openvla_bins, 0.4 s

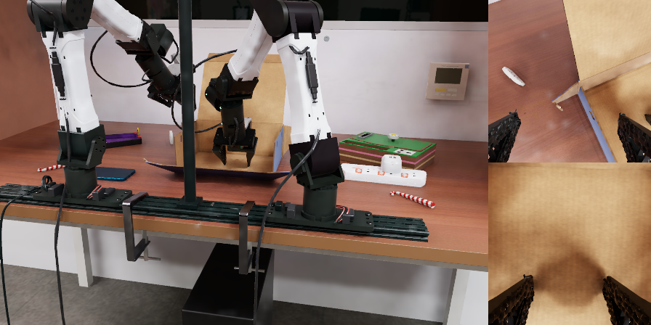R -20 -4 1148, 6 75 66, 99 6 -16, 60. L -181 -164 1203, 36 57 74, 81 20 -56, 87. Camera 367, 1 -95 -31

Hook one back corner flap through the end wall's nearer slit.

128 128 128 128 128 128 173 128 134 129 130 140 131 253
